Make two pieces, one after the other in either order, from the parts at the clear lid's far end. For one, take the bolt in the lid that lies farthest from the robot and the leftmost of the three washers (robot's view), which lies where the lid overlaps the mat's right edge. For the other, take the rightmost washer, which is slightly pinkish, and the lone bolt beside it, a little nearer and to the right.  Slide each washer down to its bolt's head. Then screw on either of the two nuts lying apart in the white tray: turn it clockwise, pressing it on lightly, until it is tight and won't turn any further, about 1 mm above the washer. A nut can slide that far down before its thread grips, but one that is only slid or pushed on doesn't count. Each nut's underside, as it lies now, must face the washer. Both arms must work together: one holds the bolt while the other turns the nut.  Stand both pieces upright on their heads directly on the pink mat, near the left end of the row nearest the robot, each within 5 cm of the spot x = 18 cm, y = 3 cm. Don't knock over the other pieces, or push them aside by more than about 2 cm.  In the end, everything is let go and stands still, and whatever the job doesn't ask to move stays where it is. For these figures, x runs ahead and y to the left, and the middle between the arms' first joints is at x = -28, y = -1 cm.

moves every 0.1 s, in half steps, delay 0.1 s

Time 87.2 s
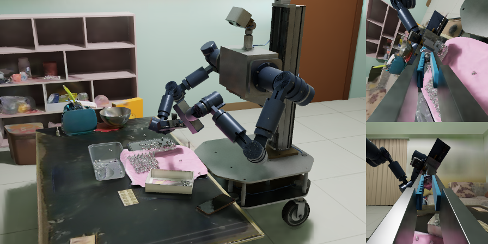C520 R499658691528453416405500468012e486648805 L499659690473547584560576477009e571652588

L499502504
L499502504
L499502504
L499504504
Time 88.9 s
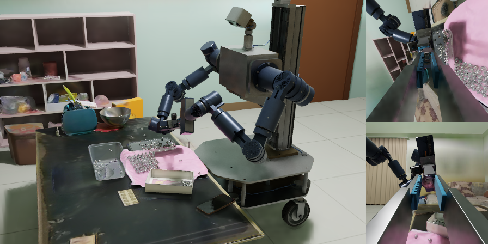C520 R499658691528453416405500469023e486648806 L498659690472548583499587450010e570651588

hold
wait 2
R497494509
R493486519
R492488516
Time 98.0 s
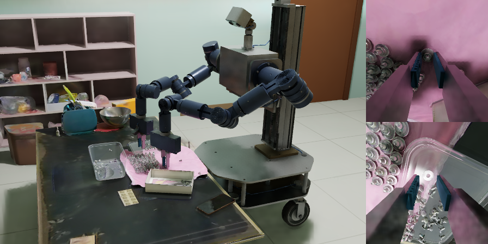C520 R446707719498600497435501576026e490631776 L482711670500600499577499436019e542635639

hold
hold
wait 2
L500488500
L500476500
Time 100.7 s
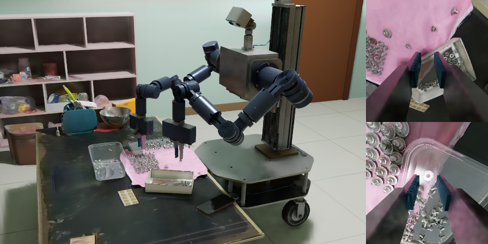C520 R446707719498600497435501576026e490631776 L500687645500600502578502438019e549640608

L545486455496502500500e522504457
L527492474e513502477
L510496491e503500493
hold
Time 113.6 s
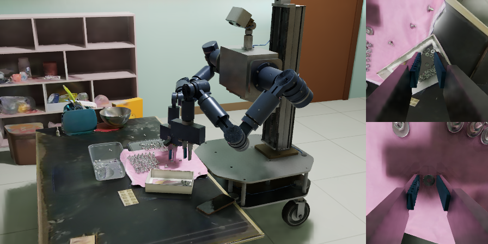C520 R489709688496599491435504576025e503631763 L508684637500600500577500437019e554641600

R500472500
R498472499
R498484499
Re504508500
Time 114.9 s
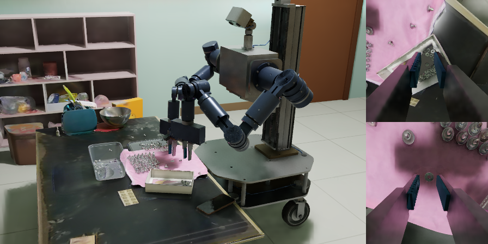C520 R488703688496599490436505577025e502630764 L508684637500600500577500437019e554641600

R460500549501528492500e479532535
R446498565499538491500e475542550
R431500583499546491500e473550560
R417502603501554492500e477554568
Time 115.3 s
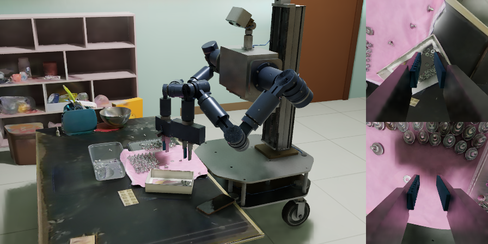C520 R478702700499600490457509590025e497638773 L508684637500600500577500437019e554641600

R408502626502562494500e483556575
R405506646504568495500e490558579
R410510663504570495500e495554581
R421510673506572496500e500550581
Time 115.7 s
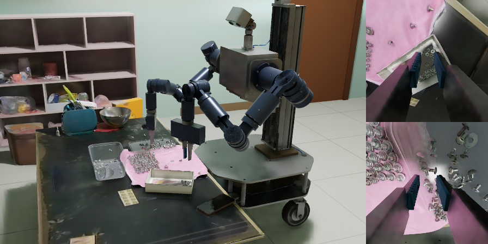C520 R458703729500600492505508599025e494649788 L508684637500600500577500437019e554641600

R437510675508570496500e507544573
R455510667509562499500e510538566
R470508645509554499500e510530555
R483506609507542498500e509520540
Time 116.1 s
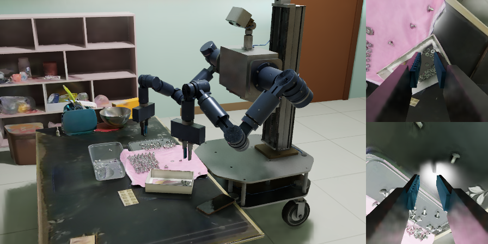C520 R445704765499600497553503585025e495658803 L508684637500600500577500437019e554641600

R493504564503524499500e506512524
R499502525500508500500e503504510
R500500504
hold
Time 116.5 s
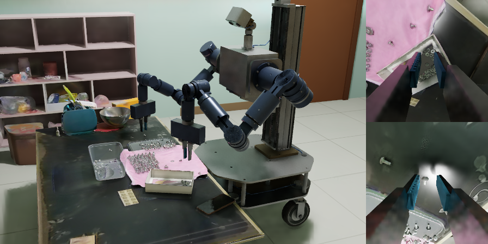C520 R444705777499600499566501575025e496661808 L508684637500600500577500437019e554641600

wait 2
R501506498500500500505
R500512496500500500505
R500512496
R501510498
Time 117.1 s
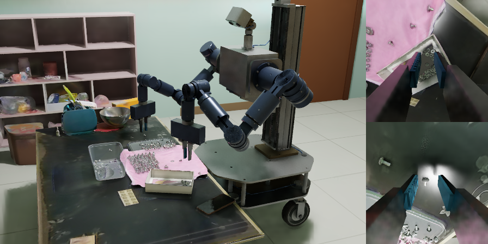C520 R443706777499600499566501575030e496661808 L508684637500600500577500437019e554641600

R501510496
R500510496
R499508497
R501506498
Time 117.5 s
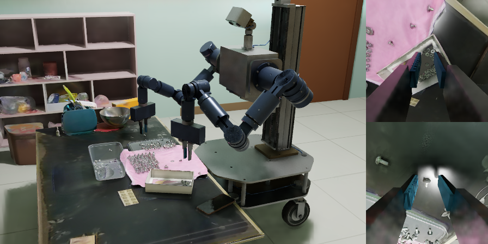C520 R443708776499600499566501575030e497662808 L508684637500600500577500437019e554641600

R501504498
R501504498
R500506500500498500500
R500506500
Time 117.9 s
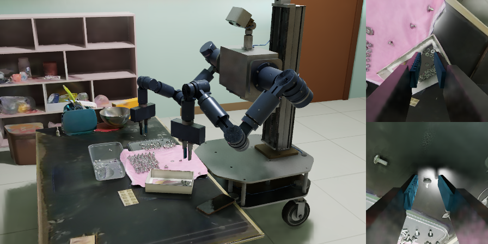C520 R444709776499600499566501575030e497662808 L508684637500600500577500437019e554641600

R500506500
R500506500
R500504500
R501504498
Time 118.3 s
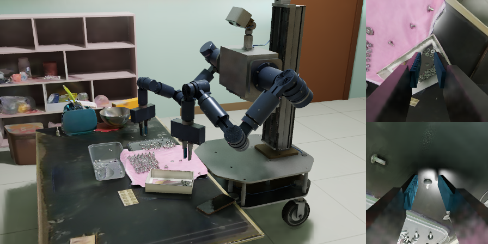C520 R444711776499600499565501576030e497662809 L508684637500600500577500437019e554641600

R501504498
R500504500e495498509
R500504500e495498509
R499504502
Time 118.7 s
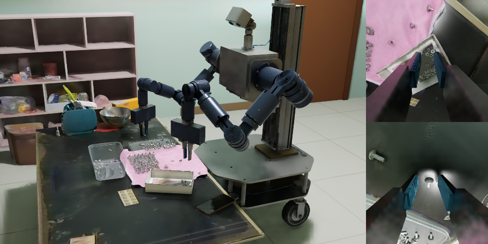C520 R444711775499600499565501576030e497662809 L508684637500600500577500437019e554641600

R500504500
R500506500
R500504500
hold
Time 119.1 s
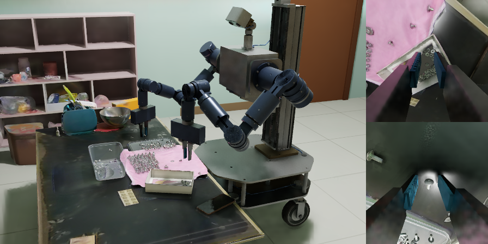C520 R444712775499600499565501576030e497662809 L508684637500600500577500437019e554641600

hold
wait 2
R500500500500500500477
R500500500500500500477
R500500500500500500494
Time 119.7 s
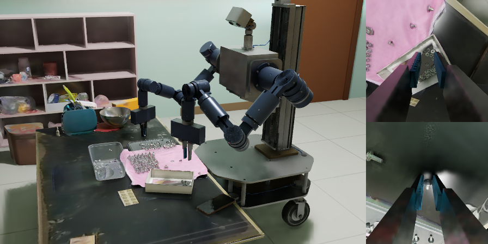C520 R444712775499600499565501576013e497662809 L508684637500600500577500437019e554641600

R500500500500500500495
R500500500500500500495
R500500500500500500495
R500488500
R500476500
R500474500
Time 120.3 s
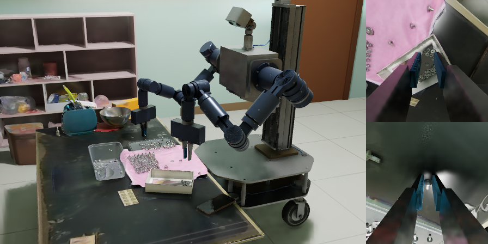C520 R444711775500600500565501576012e497662809 L508684637500600500577500437019e554641600

R500478500
R500478500
R500474500
R500472500
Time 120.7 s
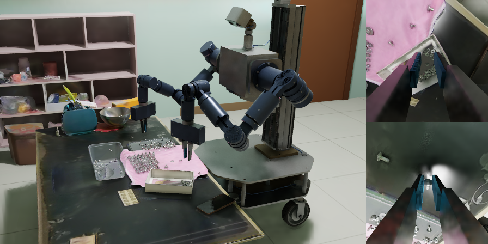C520 R444706776499600500565500576012e496661809 L508684637500600500577500437019e554641600

R500478500
R498490499
R498498499
hold
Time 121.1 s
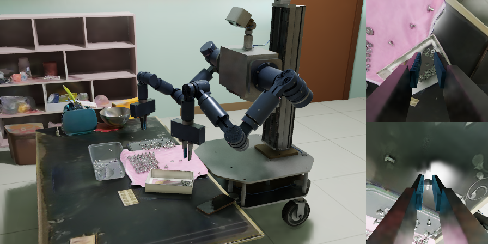C520 R444703776499600500565501576012e494659808 L508684637500600500577500437019e554641600

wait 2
R501500496e499498497
R502500490500502500490e500498496
R503502480500506500490e499496491
R505502470498508499490e498494489
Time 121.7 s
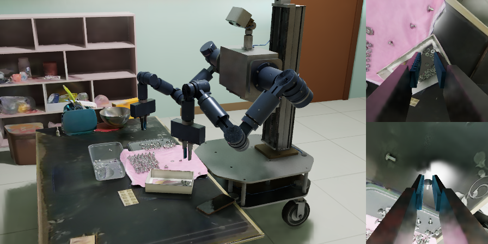C520 R444703775499600500567501575012e494659807 L508684637500600500577500437019e554641600

R508500462498510499490e497492484
R510500455498514499490e497490480
R511500447498514499490e496488477
R514500439499516497490e495486475
